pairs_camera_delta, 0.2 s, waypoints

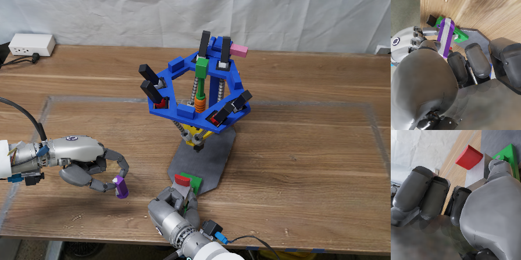R -36 153 865, 24 -57 78, 97 21 -15, 42, tips -33 -141 236, -31 -195 238, -7 -141 131, 15 -145 126, 32 -144 124. L -176 117 798, 53 69 49, 48 -72 50, 16, tips -46 148 235, -45 173 236, -18 134 146, 1 139 144, 16 150 121. Camera 853, 1 -61 -79

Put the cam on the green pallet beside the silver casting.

R: position x=+1 y=+1 z=+3 rotation rx=-0.1 ry=-0.6 rz=-0.7 grip=-42 thumb thumb_x=+0 thumb_y=+1 thumb_z=+0 index index_x=+0 index_y=+0 index_z=+0 ring ring_x=+0 ring_y=+0 ring_z=+0 little little_x=+0 little_y=+0 little_z=+0 | L: position x=+0 y=+0 z=+0 rotation rx=+0.0 ry=+0.0 rz=+0.1 grip=-16 thumb thumb_x=+0 thumb_y=+0 thumb_z=+0 index index_x=+0 index_y=-1 index_z=+0
